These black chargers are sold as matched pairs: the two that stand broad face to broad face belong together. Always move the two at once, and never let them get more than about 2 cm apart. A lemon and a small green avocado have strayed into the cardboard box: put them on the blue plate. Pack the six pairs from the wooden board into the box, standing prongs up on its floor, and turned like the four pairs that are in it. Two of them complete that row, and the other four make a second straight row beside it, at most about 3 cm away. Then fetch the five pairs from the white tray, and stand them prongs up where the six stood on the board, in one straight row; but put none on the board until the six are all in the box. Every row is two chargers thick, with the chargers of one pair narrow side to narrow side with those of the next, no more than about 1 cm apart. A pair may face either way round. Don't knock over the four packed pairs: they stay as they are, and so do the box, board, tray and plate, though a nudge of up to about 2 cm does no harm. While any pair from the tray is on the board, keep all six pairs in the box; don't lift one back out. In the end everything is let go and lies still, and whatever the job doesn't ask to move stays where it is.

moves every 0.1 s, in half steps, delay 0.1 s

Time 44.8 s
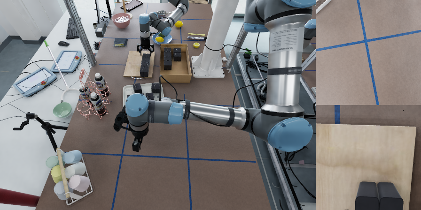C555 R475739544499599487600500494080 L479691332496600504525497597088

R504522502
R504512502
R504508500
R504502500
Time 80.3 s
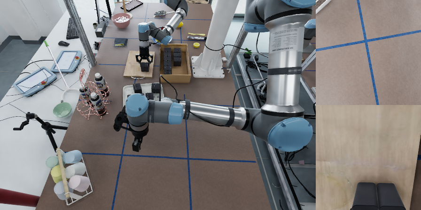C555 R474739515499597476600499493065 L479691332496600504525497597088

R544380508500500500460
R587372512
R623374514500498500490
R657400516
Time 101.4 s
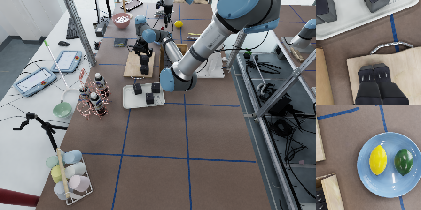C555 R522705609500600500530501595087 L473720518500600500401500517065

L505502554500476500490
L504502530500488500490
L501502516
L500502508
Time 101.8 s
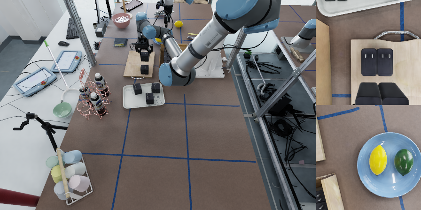C555 R522705609500600500530501595087 L473719524500600500400500507065

L500502506
hold
hold
hold
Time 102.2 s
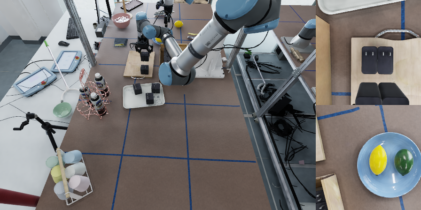C555 R522705609500600500530501595087 L473720525500600500400500507065

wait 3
L500534500
L500566502
L500600500
L500624496
L499616490
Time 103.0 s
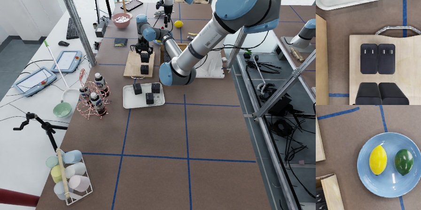C555 R522705609500600500530501595087 L473728526500600501400500507065

L499602488
L499576488
L499554490
L500536492
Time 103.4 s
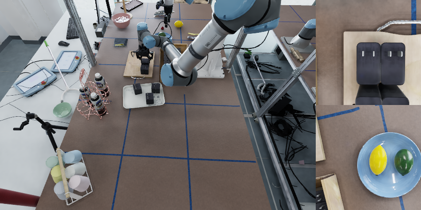C555 R522705609500600500530501595087 L473739525500600501400500507065

L500524494
L502514494498498498514
L502508494498498498510
L502508494498498498510
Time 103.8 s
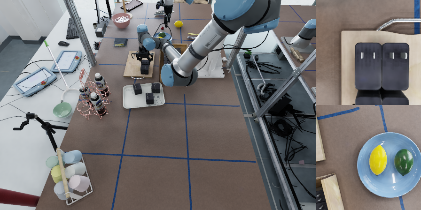C555 R522705609500600500530501595087 L473741525500600501400500507065

L502506494498500498509
L500506494498500500509
L500504498
hold
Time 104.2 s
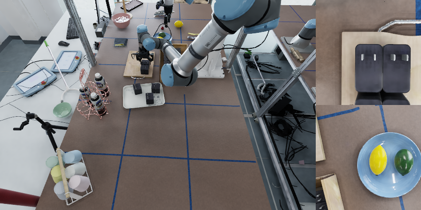C555 R522705609500600500530501595087 L473741525500600500400500507074

hold
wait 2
L500480498
L500460498
L500412494
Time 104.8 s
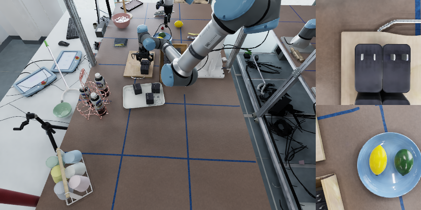C555 R522705609500600500530501595087 L474741525500600500400500507074

L497368488
L489374439500512500500
L482392391500526500500
L478428349500556500500
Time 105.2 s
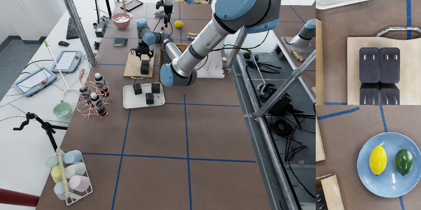C555 R522705609500600500530501595087 L473727521500600500400500510074

L475456321500580500500
L474480305500600500507
L472494299500612500507
L471506295500620500507
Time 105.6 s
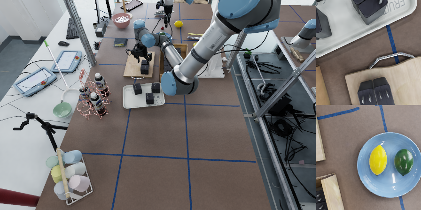C555 R522705609500600500530501595087 L470723500500600500410500543074

L471514295500622500507
L474522303500618500500
L474526311500614500500
L478524345500594500500
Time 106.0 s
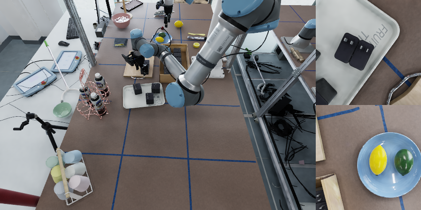C555 R522705609500600500530501595087 L467725476500600500442500581081

L484520377500574500500
L488512419500548500500
L493506450500528500500
L495502474500514500500
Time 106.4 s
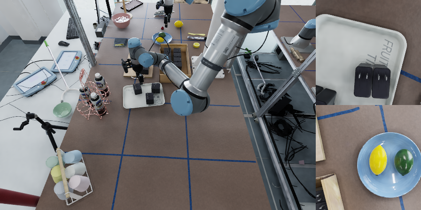C555 R522705609500600500530501595087 L465728462500600500468500595081

L497500486500506500500
L498498492
L498498496
L498496496
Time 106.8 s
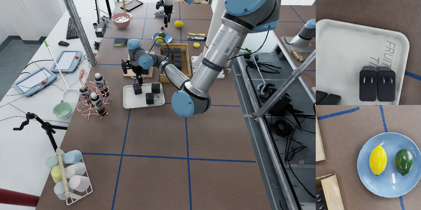C555 R522705609500600500530501595087 L465728461500600499470501596081

hold
hold
hold
hold
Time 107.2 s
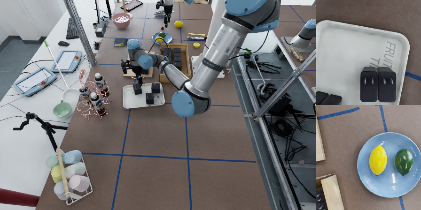C555 R522705609500600500530501595087 L465728460500600500470500595081

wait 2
L488534499
L478564495
L472590493
L472602495
L480590497
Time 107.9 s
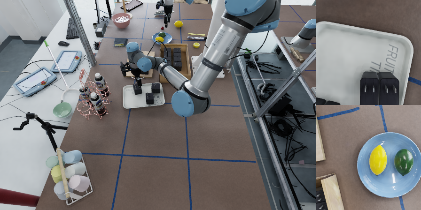C555 R522705609500600500530501595087 L462735459500600500470500595081

L488576499
L494552500
L498532502
L500518502
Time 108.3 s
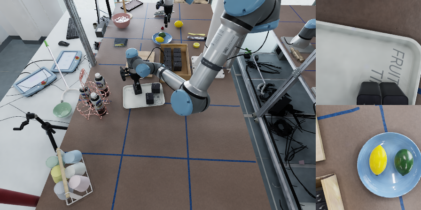C555 R522705609500600500530501595087 L460743459500600500470500595081

L502510504
L502506504
L502504504
L502504504
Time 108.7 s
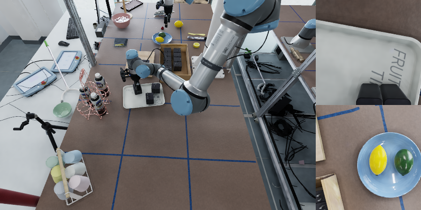C555 R522705609500600500530501595087 L460744459500600500470500595081

hold
hold
hold
hold
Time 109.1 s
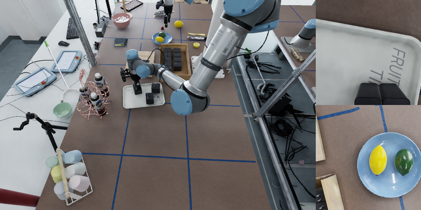C555 R522705609500600500530501595087 L461744459500600500470500595081

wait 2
L498496498502500500460
L498494498502500500460
L498492498502500500460
L498490498
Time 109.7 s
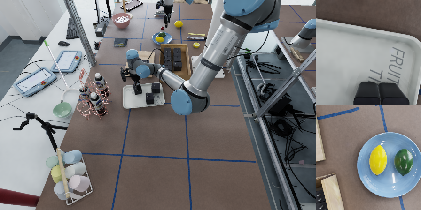C555 R522705609500600500530501595087 L461744460500600500470500596074

L498470496500500500460
L498452498500500500460
L503410516500492500460
L506376538500482500460
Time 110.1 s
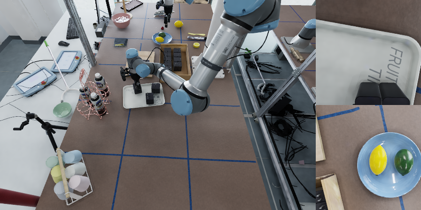C555 R522705609500600500530501595087 L461741460500600500470500595065

L512368581500464500490
L518370621500448500490
L526398655500434500490
L529422679500424500490
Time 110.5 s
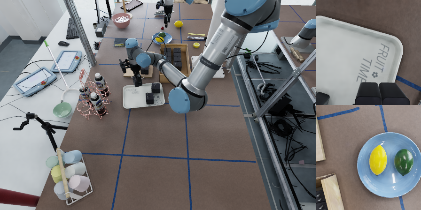C555 R522705609500600500530501595087 L462726470500600500455500589065

L536450694500418500490
L537468702500414500490
L537484706500412500490
L539492708500410500490
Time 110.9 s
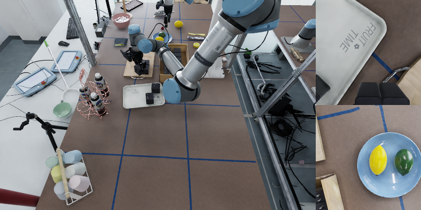C555 R522705609500600500530501595087 L466720494500600500428500569065

L539496710500410500490
L539498710500410500490
L537498702500414500490
L536498694500418500490
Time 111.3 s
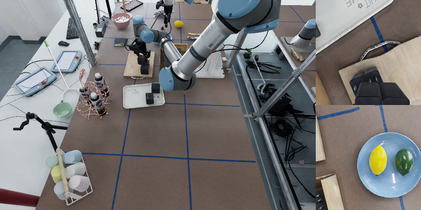C555 R522705609500600500530501595087 L471720519500600500407500537065

L528498659500434500490
L523498625500448500490
L516498581500466500490
L511498550500480500490
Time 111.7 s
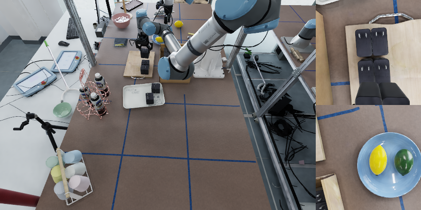C555 R522705609500600500530501595087 L474720537500600500401500511065

L505498528500488500490
L503498514
L500498508
hold
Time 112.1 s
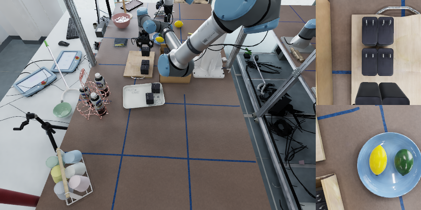C555 R522705609500600500530501595087 L475719540500600500400500506065

hold
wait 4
L500534502
L500568506
L500604504
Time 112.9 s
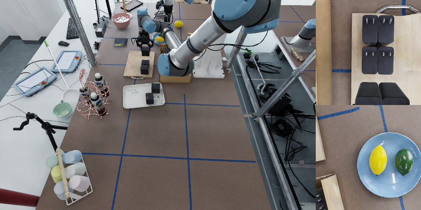C555 R522705609500600500530501595087 L475721541500600500400500506065

L500626500
L500620494
L501606488
L501580488
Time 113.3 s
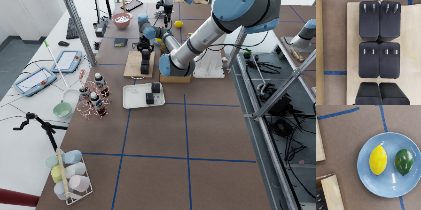C555 R522705609500600500530501595087 L474734542500600500400500506065

L501556488
L499536490
L500524492
L500514494500500500514
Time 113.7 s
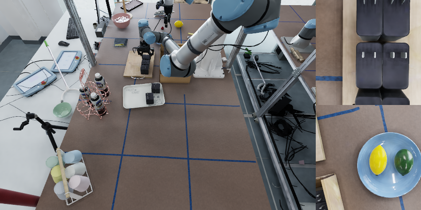C555 R522705609500600500530501595087 L474740541500600500400500506065

L500510494500500500510
L502506496500500500510
L502506496500500500510
L502506496500500500510
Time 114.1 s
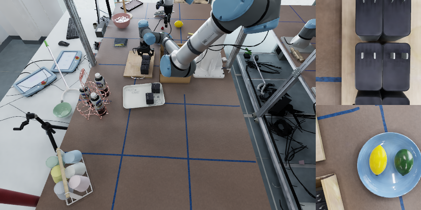C555 R522705609500600500530501595087 L474741541500600501400500507075

L502504496
L500502496
hold
hold
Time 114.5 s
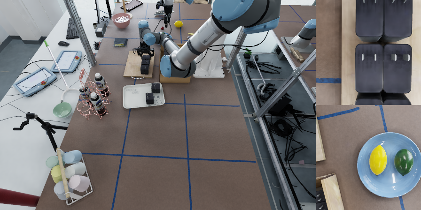C555 R522705609500600500530501595087 L475742540500600500400500506074

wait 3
L500478500
L500458500
L500410496
L500368492
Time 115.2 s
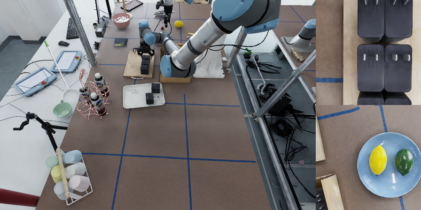C555 R522705609500600500530501595087 L475739540500600500400500507074

L511364445
L525374401
L539406356
L547434325
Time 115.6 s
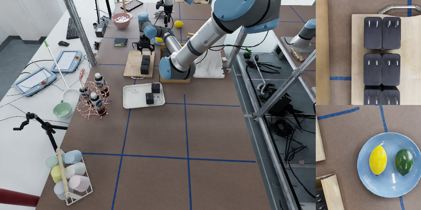C555 R522705609500600500530501595087 L477723533500600500400500507074

L552458307498498500507
L556474299498498500507
L555490295500498500507
L557502293500498500507
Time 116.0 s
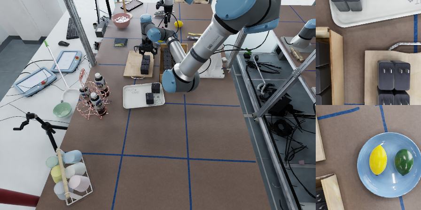C555 R522705609500600500530501595087 L483719510500600500400500506077

L557518295
L557530295
L554540307
L551548317
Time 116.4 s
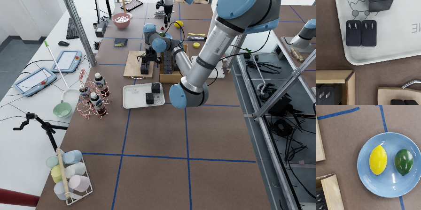C555 R522705609500600500530501595087 L491722482500600500400500505081

L540544352
L530538384
L520526425
L510516455
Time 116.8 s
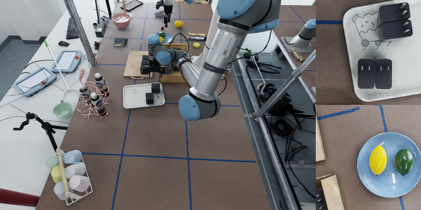C555 R522705609500600500530501595087 L495727468500600500400500505081

L505508478
L501504490
L500500496
hold
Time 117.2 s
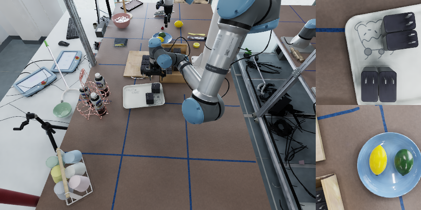C555 R522705609500600500530501595087 L496728465500600500400500505081

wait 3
L497532488
L497562476
L496588470
L498602468
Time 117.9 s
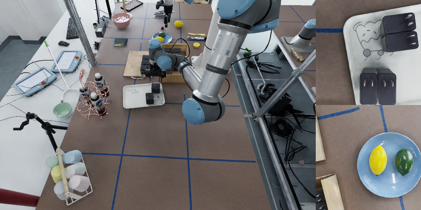C555 R522705609500600500530501595087 L495732464500600501400500505081

L501592476
L501576484
L501554490
L502534494
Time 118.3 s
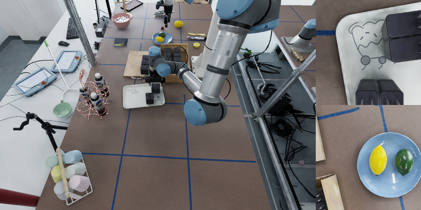C555 R522705609500600500530501595087 L495742461500600501400500505081

L504520498
L504512498
L504508500
L504506500
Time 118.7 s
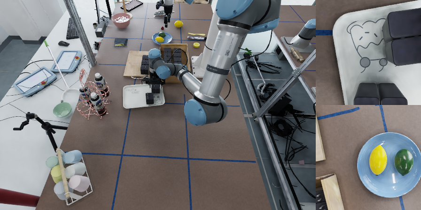C555 R522705609500600500530501595087 L495744461500600500400500505081

hold
hold
hold
hold
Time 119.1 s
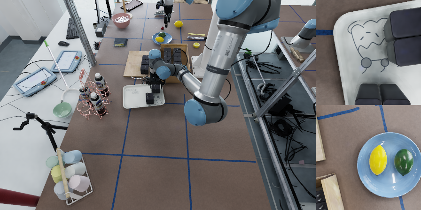C555 R522705609500600500530501595087 L495745461500600500400500505081

hold
L498496500500500500460
L498492500500500500460
L498490500500500500460
L498488500
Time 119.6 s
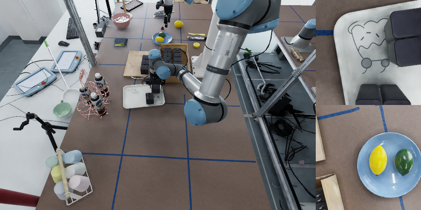C555 R522705609500600500530501595087 L496744461500600500400500505075

L498468500500500500460
L498450500500500500460
L495402514500500500460
L491364528500500500460
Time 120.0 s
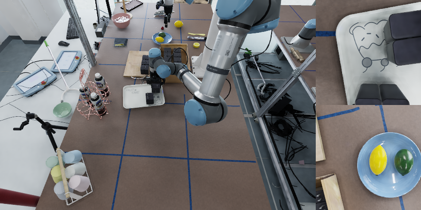C555 R522705609500600500530501595087 L496740461500600500400500505065

L482352573
L474354614
L466384654
L461410682
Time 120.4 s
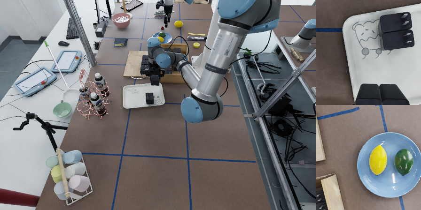C555 R522705609500600500530501595087 L493722473501600500400501505065

L458440700
L455464711
L457482717
L457492721
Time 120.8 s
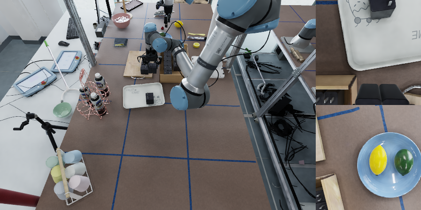C555 R522705609500600500530501595087 L488717494500600500400500505065

L456498723
L456502723
L456504723502502500490
L456506723
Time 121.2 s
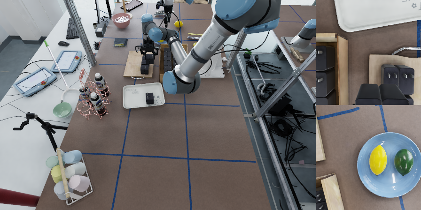C555 R522705609500600500530501595087 L483718520501600500400501505065

L459508714
L461510706
L469508668
L475506633
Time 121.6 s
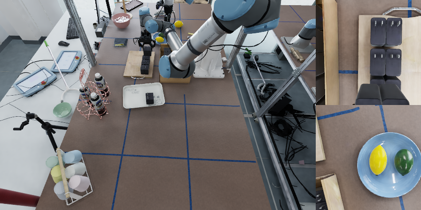C555 R522705609500600500530501595087 L477719547501600500400501506065

L485502589
L491500555
L496500530
L499498516
